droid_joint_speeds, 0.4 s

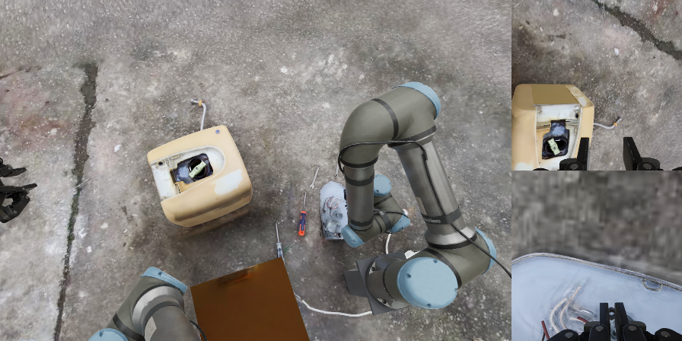R joints -74 -155 -148 34 91 93, 299 -435 60, 0 0 -100, -97 -23 0, 8. L joints -43 -54 -110 -88 69 -65, 372 447 724, 47 0 -88, 84 32 44, 32. Camera 99 25 1245, 35 -7 -93, -20 -98 0

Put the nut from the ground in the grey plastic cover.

[-0.06, -0.20, 0.10, 0.10, 0.02, -0.04, 1.00, 0.00, 0.00, 0.00, 0.00, 0.00, 0.00, 0.64]
